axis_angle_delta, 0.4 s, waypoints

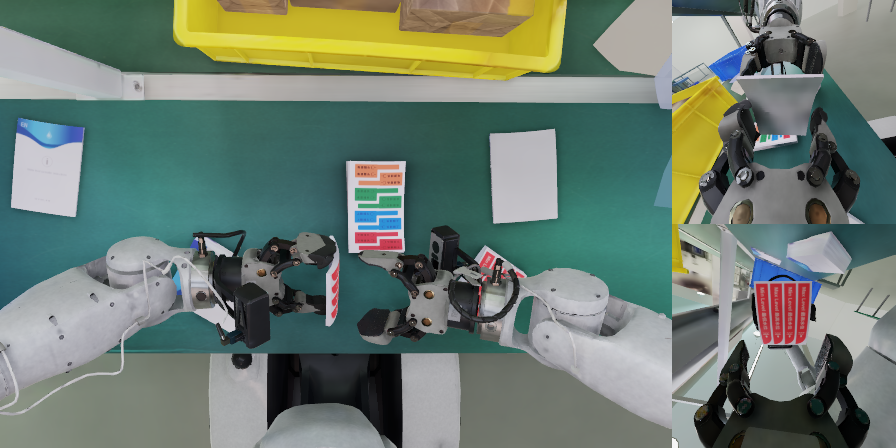R 273 -33 175, 9 96 -27, -95 0 -32, 96. L 283 5 145, 0 -100 -3, -95 1 -33, 75. Camera 452 1 876, -13 0 -99, 0 -100 0

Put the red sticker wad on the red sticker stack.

right position: 0.1 2.6 0.0; rotation: 0.84 0.54 0.08 1.2; gripper: 9.7
left position: 0.0 -0.2 -0.1; rotation: -0.49 0.60 0.63 1.1; gripper: 4.8
